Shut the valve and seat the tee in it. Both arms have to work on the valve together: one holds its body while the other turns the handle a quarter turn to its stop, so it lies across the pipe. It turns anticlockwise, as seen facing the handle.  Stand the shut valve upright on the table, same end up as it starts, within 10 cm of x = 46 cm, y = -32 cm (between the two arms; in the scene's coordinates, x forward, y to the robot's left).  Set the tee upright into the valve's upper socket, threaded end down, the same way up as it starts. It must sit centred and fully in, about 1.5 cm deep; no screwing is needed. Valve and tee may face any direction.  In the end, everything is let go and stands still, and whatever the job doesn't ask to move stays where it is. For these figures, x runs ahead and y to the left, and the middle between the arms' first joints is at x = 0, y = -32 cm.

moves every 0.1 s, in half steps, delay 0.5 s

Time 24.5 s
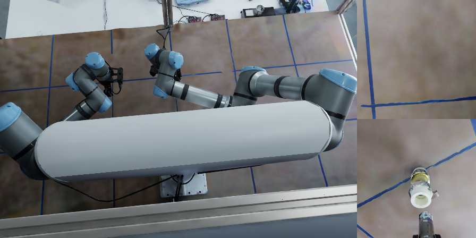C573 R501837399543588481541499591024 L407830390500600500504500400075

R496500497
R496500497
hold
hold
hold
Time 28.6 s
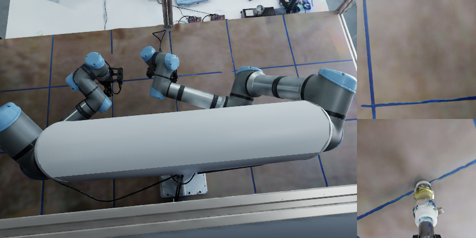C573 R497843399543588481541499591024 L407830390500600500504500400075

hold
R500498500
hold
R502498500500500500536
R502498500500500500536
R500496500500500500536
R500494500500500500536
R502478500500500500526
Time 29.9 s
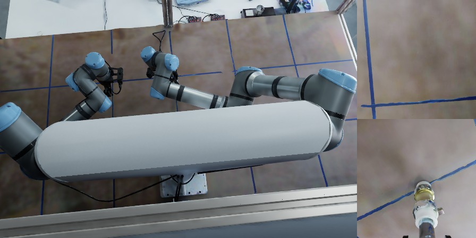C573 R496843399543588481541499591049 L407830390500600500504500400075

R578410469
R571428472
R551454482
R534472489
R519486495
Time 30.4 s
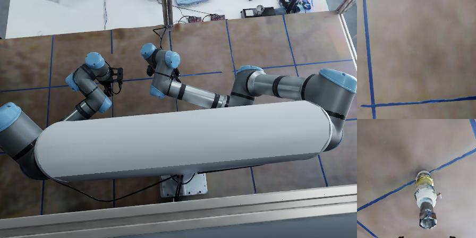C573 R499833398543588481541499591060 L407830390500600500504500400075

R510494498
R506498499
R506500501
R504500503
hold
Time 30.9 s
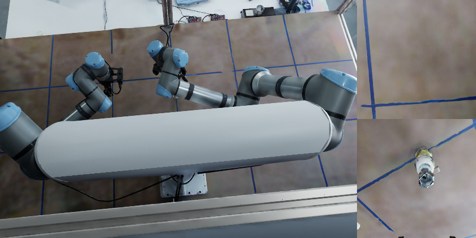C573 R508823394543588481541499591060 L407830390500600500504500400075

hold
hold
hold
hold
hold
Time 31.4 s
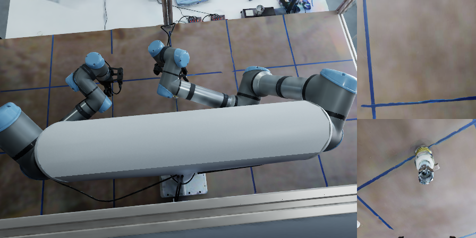C573 R509822393543588481541499591060 L407830390500600500504500400075

hold
hold
hold
hold
hold
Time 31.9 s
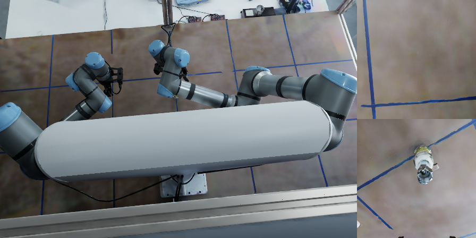C573 R509822394543588481541499591060 L407830390500600500504500400075

hold
hold
hold
hold
hold
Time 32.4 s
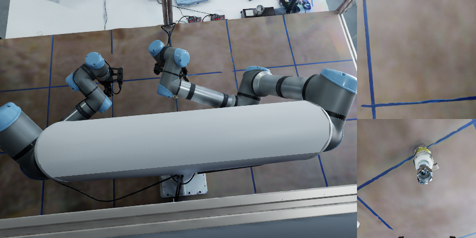C573 R509822394543588481541499591060 L407830390500600500504500400075

done
